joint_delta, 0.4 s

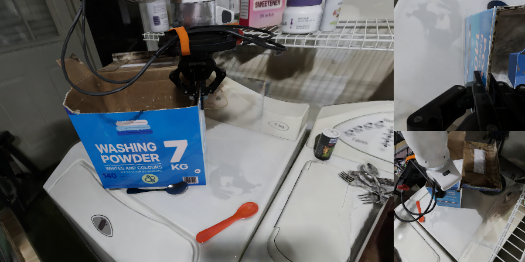R joints 15 9 -38 -106 6 113 -61, 552 -211 208, -2 0 -100, -60 80 2, 5. Camera 197 -509 446, 62 55 -57, 62 -78 -8

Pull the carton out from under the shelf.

R488512497552510469478496
